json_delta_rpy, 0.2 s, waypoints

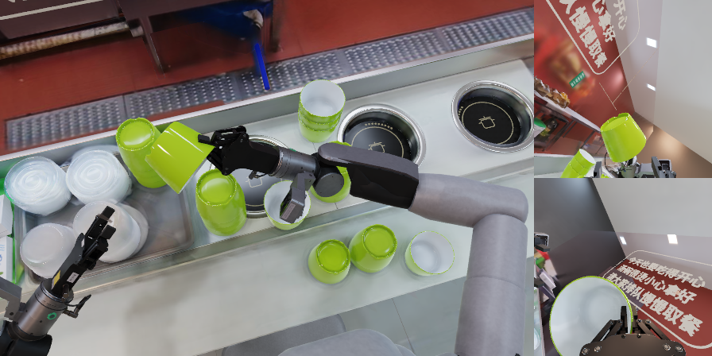R 462 82 473, 25 82 52, 37 -57 73, 4. L 396 270 412, 49 -79 36, -75 -17 64, 70. Camera 121 76 1047, 39 -12 -91, -30 -96 0

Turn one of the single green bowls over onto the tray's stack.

{"right": {"position": {"x": 0.1, "y": 0.0, "z": -0.1}, "rotation": {"roll": 0.0, "pitch": 0.0, "yaw": 0.1}, "grip": 0.00}, "left": {"position": {"x": 27.8, "y": -63.8, "z": 10.7}, "rotation": {"roll": -6.0, "pitch": 7.2, "yaw": -14.6}}}
